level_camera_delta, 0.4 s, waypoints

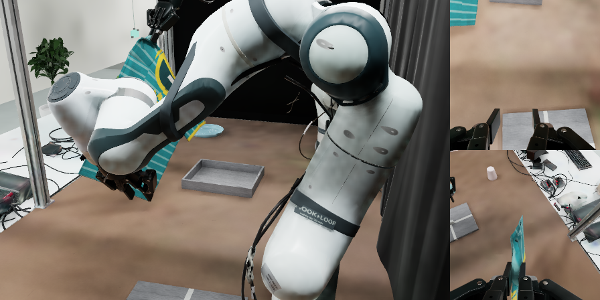R -221 157 1351, -40 84 -36, -73 -5 68, 12. L -197 458 893, 22 84 49, 95 -8 -29, 43. Camera 758, 0 36 93, 100 0 0

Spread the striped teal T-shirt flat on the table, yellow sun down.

R521533480505498491488 L500500500500500500501
